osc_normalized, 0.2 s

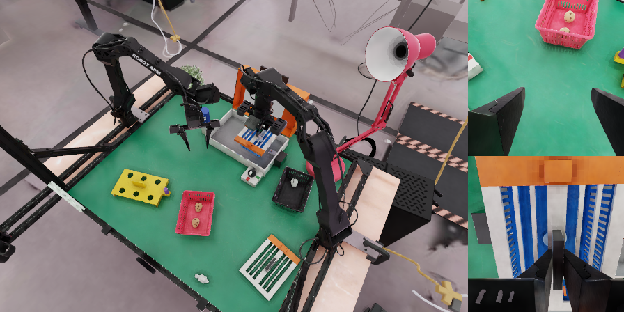R 199 -72 131, 1 0 -100, 4 100 0, 8. L 14 78 122, -53 -50 -69, -69 73 0, 60. Camera -389 -344 914, 46 31 -83, 55 -83 0

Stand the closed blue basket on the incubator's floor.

[0.006, 0.000, -0.101, 0.000, 0.000, 0.000, 1.00, 0.000, 0.000, 0.000, 0.000, 0.000, 0.000, -0.53]
